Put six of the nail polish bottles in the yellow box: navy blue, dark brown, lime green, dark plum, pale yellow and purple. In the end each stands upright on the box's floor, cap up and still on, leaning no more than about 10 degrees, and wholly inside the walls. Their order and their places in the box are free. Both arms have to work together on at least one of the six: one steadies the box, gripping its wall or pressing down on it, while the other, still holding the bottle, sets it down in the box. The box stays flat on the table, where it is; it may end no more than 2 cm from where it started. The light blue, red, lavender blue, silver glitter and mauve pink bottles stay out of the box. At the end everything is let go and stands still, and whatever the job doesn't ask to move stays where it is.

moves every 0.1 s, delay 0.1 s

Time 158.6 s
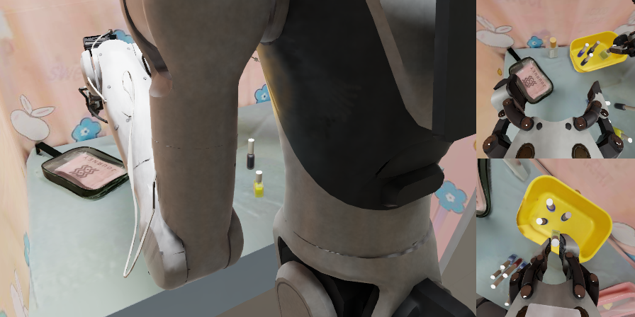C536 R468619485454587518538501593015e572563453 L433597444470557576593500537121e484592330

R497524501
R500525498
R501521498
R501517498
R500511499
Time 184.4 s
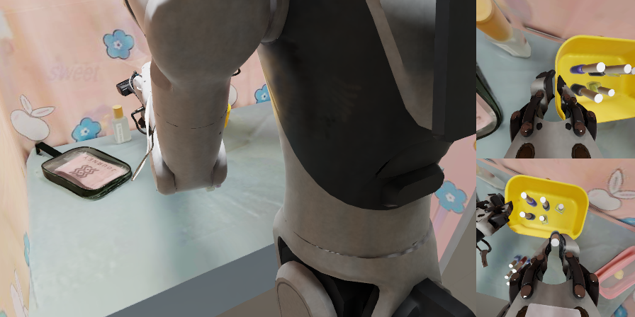C536 R480609488463587533567500574015e580567453 L440637482472577557577483561003e479586368

R489525517
R494525509
R498524501
R499523498
R500523497
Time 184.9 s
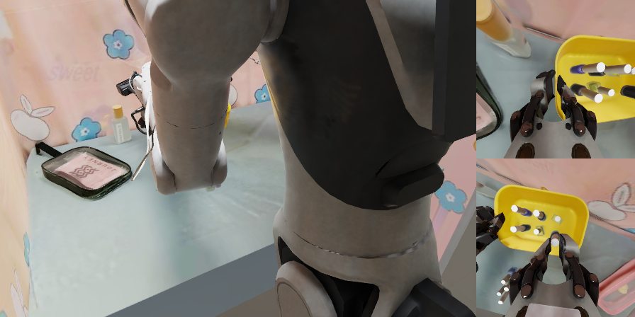C536 R476619495462586534567500574015e574566452 L440637482472577557577483561003e479586368

R500519497
R500515497
R500511497
R500509498
R499508498
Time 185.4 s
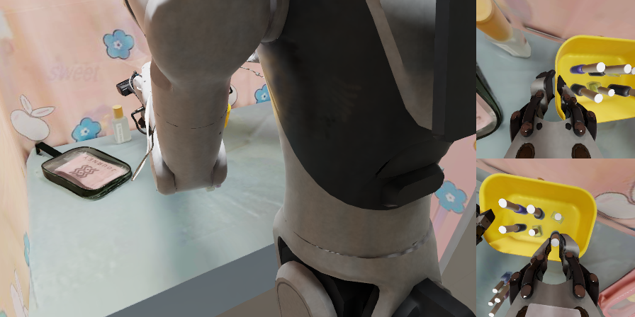C536 R476626494463587534567500574015e574568450 L440637482472577557577483561003e479586368

R499509498
R499509498
R500509498
R500508498
R500505498
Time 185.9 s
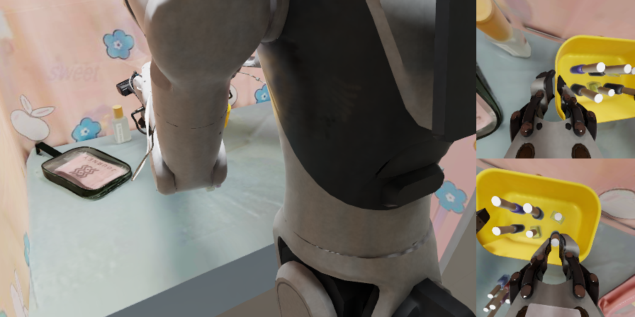C536 R476629494463586534567500574015e573569449 L440637482472577557577483561003e479586368

R499502498
R500502498
R500502498
R500502498
R500502498
R500502498
R500502498
R500502498
R500502498
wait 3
R500501500500500499515 L500501500500500500539
R500501500500500499515 L500501500500500500539
R501500500499500500512 L500501499500500500529
R500497502 L501503498499500500510
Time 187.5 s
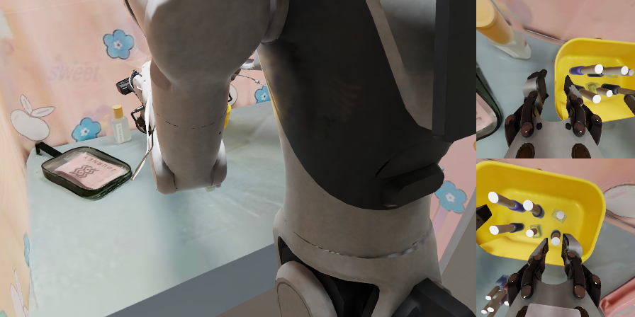C536 R476631493463587533567500575027e573569449 L439636483471576558577483561035e479586368

R500497503 L501503498
R500497504 L501504498
R500497504 L501504498
R500497504 L501504497
R500488504 L500493495
R500479504 L498483493
R500463504501501501521 L493468488
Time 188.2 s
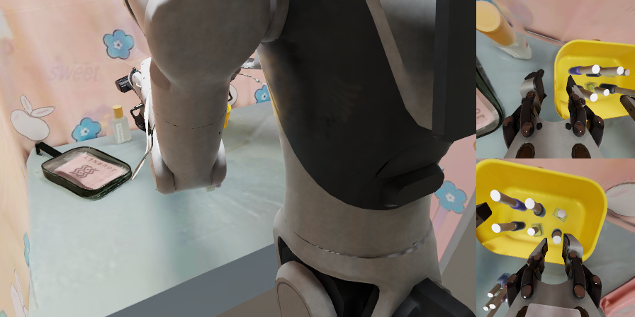C536 R476630493463587532566501575028e573569449 L439633482471577558577483561040e479586367

R502453504501501501521 L490460481
R508450502502500501512 L487456475
R515452499 L486459472
R517464498 L487470474
R515474500 L489478478
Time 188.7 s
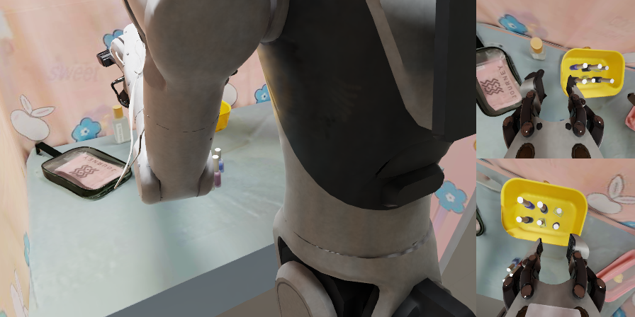C536 R480610490463588532566501575048e578565454 L434612473471576558577483561040e474587363

R509486502 L495491486
R503493504 L499500494
R501496503 L502505497
R501496503 L501505497
R501497503 L501505497
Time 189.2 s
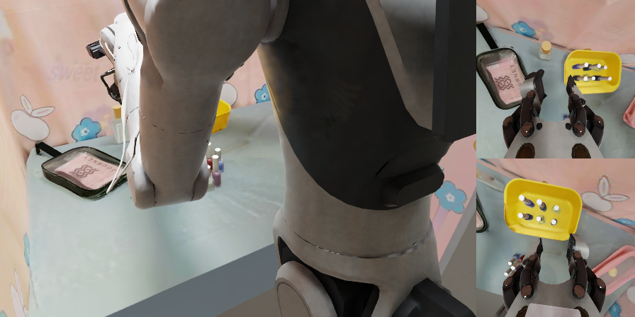C536 R483606490463587532566500575048e582564456 L431607469471576558577483561040e472587361

R501497503 L501505497
R500497503 L502505497
R500497503 L501505497
R500497503 L501503498
R500497503 L501502499
R500497503 L501502499
R500497502 L501502499
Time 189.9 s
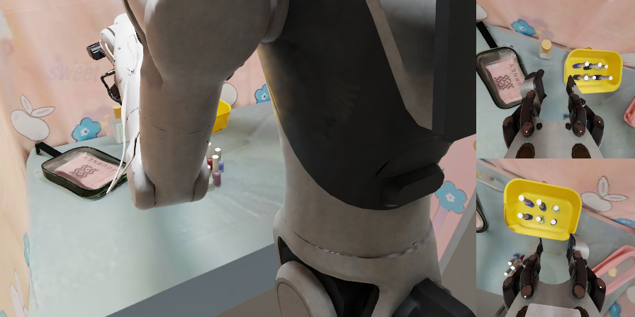C536 R483605490463587532566500575048e582564456 L431607468471576557577483561040e472588360

R500498501 L501503499
L501503499
L500502499
L500502499
L500502499
L501502499
L501502499
L500502499
L500502499
L500502499
L500502499
L501502499
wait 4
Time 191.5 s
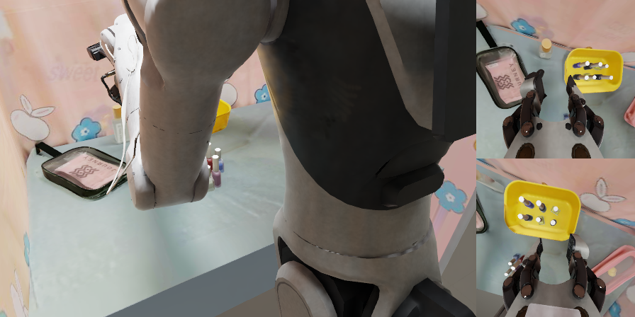C536 R483605490463587533567500574048e582563456 L432608468471577557577483561040e472588360

hold
hold
hold
hold
hold
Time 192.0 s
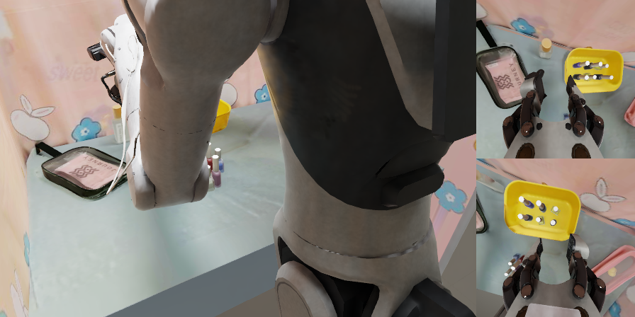C536 R483605490463587533567500574048e582563456 L432608468471577557577484561040e472588360

hold
hold
hold
hold
hold
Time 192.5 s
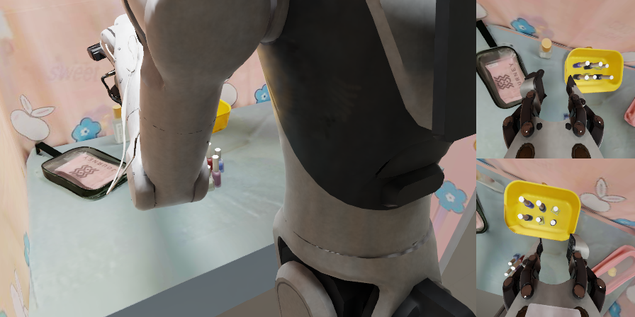C536 R483605490463587533567500574048e582563456 L432608468471577557577484561040e472588360

done
